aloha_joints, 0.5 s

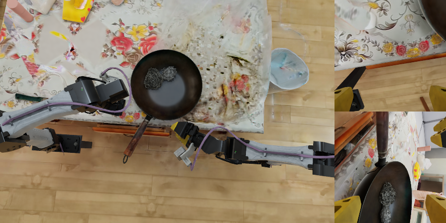R joints 86 78 40 10 14 -72, 72 -63 177, 31 84 -44, 33 34 88, 67. L joints -62 94 91 -83 -8 -52, 158 205 200, 14 1 -99, -18 -98 -3, 79. Camera -3 1 1036, 17 -3 -98, 6 -100 4
[-1.085, 1.635, 1.580, -1.455, -0.131, -0.904, 0.84, 1.492, 1.355, 0.697, 0.180, 0.247, -1.252, 0.71]

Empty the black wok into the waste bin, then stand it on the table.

[-0.848, 1.448, 1.481, -1.424, -0.074, -0.741, 0.84, 1.514, 1.610, 0.834, 0.313, 0.266, -1.219, 0.70]
